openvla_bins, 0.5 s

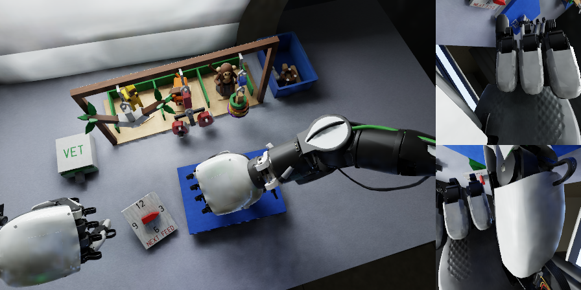R 25 84 604, 1 37 93, 97 -21 8, 17, tips 23 94 79, 27 55 84, 23 74 8, 41 72 -2, 58 70 -13. L -239 140 499, 2 42 91, 97 -24 9, 92, tips 30 -133 70, 33 -17 82, 15 -76 6, 30 -74 -6, 46 -72 -18. Camera 636, 0 -37 -93

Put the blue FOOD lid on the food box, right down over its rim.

128 130 134 128 128 128 0 128 128 128 128 128 128 128 128 128 128 128 128 128 128 128 128 128 128 128 128 128 250 128 128 128 128 128 128 128 128 128 128 128 128 128 128 128
